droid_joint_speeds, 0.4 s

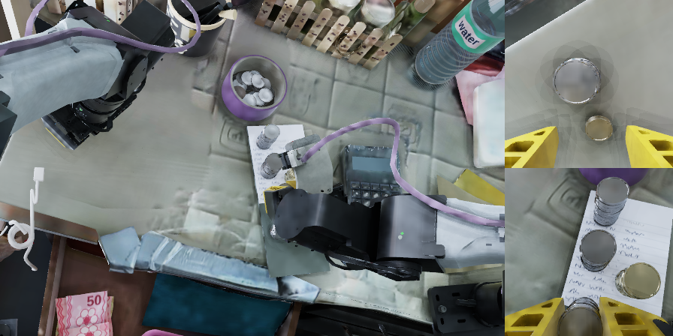R joints 74 102 58 -23 31 49, 186 -61 59, 59 18 -79, 30 -95 1, 23. L joints -37 113 74 -50 -15 -82, 310 220 25, 17 20 -96, 71 -70 -2, 46. Camera 4 192 722, 30 -29 -91, -9 -96 27

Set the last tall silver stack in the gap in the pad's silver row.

[0.01, 0.00, 0.00, 0.00, 0.00, 0.01, 1.00, 0.00, 0.02, -0.03, 0.06, 0.00, 0.00, 0.50]
